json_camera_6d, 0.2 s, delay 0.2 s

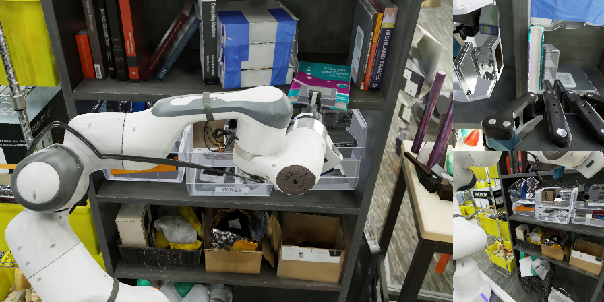R 224 -119 1033, 30 -51 81, 0 -85 -53, 9. Camera 1285, 0 -83 -56
{"arm": {"position": [0.224, -0.119, 1.033], "rotation": [-0.953, -0.163, 0.257, 0.001, -0.846, -0.533], "gripper": 0.009}}

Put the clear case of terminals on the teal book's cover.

{"arm": {"position": [0.229, -0.138, 1.052], "rotation": [-0.957, -0.165, 0.238, 0.028, -0.871, -0.490], "gripper": 0.000}}
